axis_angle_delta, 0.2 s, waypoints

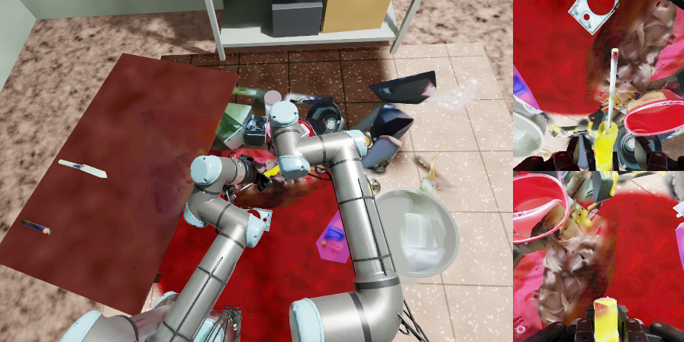R 564 -10 362, -1 -1 -100, -82 -57 1, 26. L 524 50 382, 33 -47 -82, 82 58 0, 62. Camera 146 -2 1266, 40 9 -91, 3 -100 -8

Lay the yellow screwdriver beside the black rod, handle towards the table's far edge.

right position: 0.0 0.3 0.1; rotation: 0.14 -0.49 0.86 0.1; gripper: 0.0
left position: 0.7 -1.1 -1.7; rotation: -0.55 -0.63 -0.54 0.1; gripper: 6.2
